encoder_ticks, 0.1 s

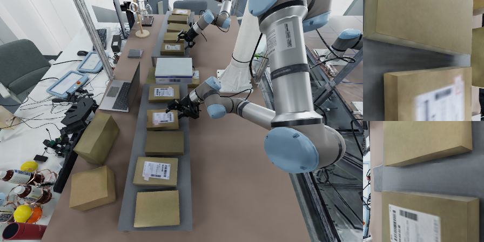R joints 18 -83 119 -75 59 167, 431 -253 153, 68 -1 -73, -73 1 -68, 87. L joints -28 -76 -117 -130 -67 -166, 453 471 152, 68 7 -73, 73 8 68, 88. Camera 376 1055 918, 2 -58 -81, -100 -3 0
2248,1109,3405,1196,2725,3947,87,1731,1184,715,574,1291,164,88

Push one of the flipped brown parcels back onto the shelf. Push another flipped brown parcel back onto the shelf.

2249,1104,3438,1168,2726,3947,88,1727,1197,685,589,1288,166,88
